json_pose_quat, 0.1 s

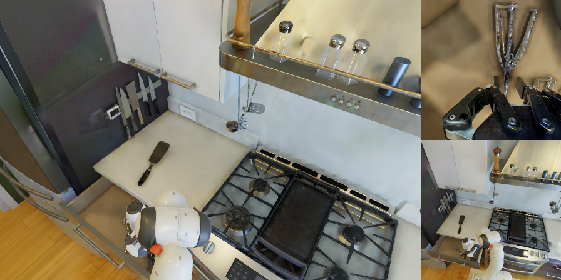R 286 392 -161, 0 -1 -100, -85 53 0, 35. Camera -29 -202 1164, 59 40 -70, 57 -82 0
{"arm": {"position": [0.286, 0.392, -0.161], "rotation": [0.001, 0.483, -0.875, 0.003], "gripper": 0.035}}

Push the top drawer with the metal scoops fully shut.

{"arm": {"position": [0.287, 0.391, -0.095], "rotation": [0.001, 0.481, -0.877, 0.004]}}
